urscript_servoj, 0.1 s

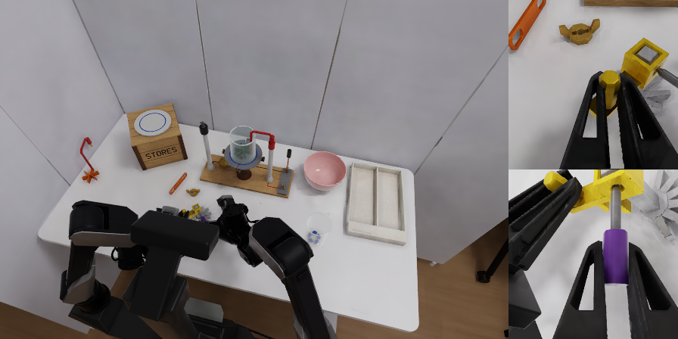R joints 50 123 -42 -53 17 34, 267 66 61, 30 84 -45, 55 -54 -64, 13. L joints -59 115 -13 -72 56 -26, 278 131 73, 95 0 -31, 0 -100 0, 12. Camera -138 -195 965, 57 14 -81, 24 -97 0
servoj([0.8698, 2.1412, -0.7283, -0.9316, 0.3039, 0.5939]) # right
rq_move(221) # right
servoj([-1.0302, 2.0143, -0.2228, -1.2613, 0.9760, -0.4562]) # left
rq_move(224) # left

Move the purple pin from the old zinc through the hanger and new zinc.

servoj([0.8716, 2.1251, -0.7171, -0.9271, 0.3003, 0.5949]) # right
rq_move(255) # right
servoj([-1.0206, 2.0164, -0.2206, -1.2634, 0.9866, -0.4522]) # left
rq_move(255) # left
